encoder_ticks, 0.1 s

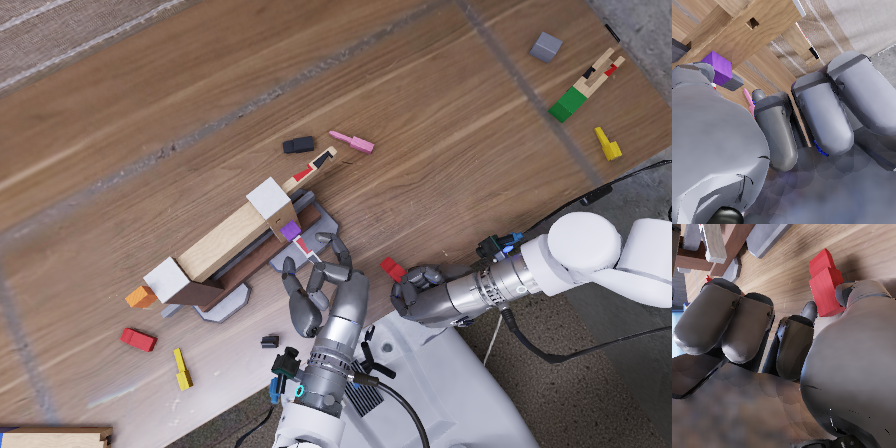R joints -70 -55 -9 -126 -140 39 -42, 377 -127 45, 62 14 -77, 18 -98 -4, 21, tips -20 -149 233, -17 -173 233, -4 -138 138, 19 -142 130, 32 -145 124. L joints 45 50 52 -132 148 -20 -9, 490 -8 150, 98 8 -18, 10 -99 7, 44, tips -52 141 230, -50 192 231, -18 138 131, 4 142 127, 22 145 123. Camera 386 2 768, 18 -11 -98, -54 -84 0
1253,1422,1942,610,455,2494,1568,21,-20,-149,233,-17,-173,233,-4,-138,138,19,-142,130,32,-145,124,2556,2618,2645,549,3728,1823,1951,44,-52,141,230,-50,192,231,-18,138,131,4,142,127,22,145,123

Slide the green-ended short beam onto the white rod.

1250,1418,1957,598,463,2500,1568,0,-20,-149,233,-17,-174,233,-4,-138,138,19,-142,130,32,-145,124,2556,2618,2645,549,3728,1823,1951,47,-52,141,230,-49,192,231,-18,138,131,4,142,127,22,145,123
